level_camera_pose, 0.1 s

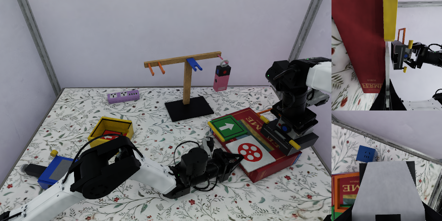R 405 493 488, 38 91 16, 39 0 -92, 70. L 237 578 428, 92 1 38, 0 -100 1, 5. Camera 647, -1 65 76, 100 1 0
R601623372538591516539500408070 L559644357592501538500400501005

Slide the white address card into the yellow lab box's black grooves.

R601623372538591516539500408056 L558639356592500538500400501000
